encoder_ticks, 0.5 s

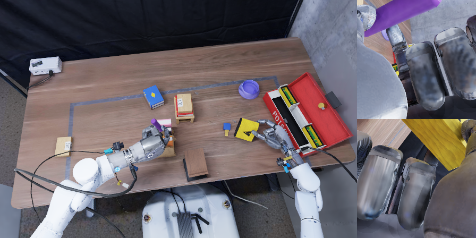R joints -75 -8 25 -81 0 30 31, 469 -317 87, 46 87 -19, -83 50 24, 28, tips -52 -147 238, -49 -184 239, -25 -147 137, -3 -149 134, 15 -155 126. L joints 66 62 9 -125 119 -11 36, 480 87 230, 94 -25 -25, -14 -92 38, 13, tips -66 156 224, -70 181 226, -35 153 129, -16 156 127, 5 164 120. Camera 117 77 1038, 43 -8 -90, -18 -98 0
1195,1953,2333,1124,2044,2395,2399,28,-52,-147,238,-49,-184,239,-25,-147,137,-3,-149,134,15,-155,126,2794,2758,2151,628,3402,1918,2461,13,-66,156,224,-70,181,226,-35,153,129,-16,156,127,5,164,120

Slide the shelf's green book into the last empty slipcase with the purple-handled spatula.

1167,1910,2331,1024,1949,2291,2391,0,-52,-146,238,-49,-184,239,-25,-147,137,-3,-149,134,15,-155,126,2794,2758,2151,628,3402,1918,2461,0,-67,156,224,-70,181,226,-35,153,129,-16,156,127,5,164,120
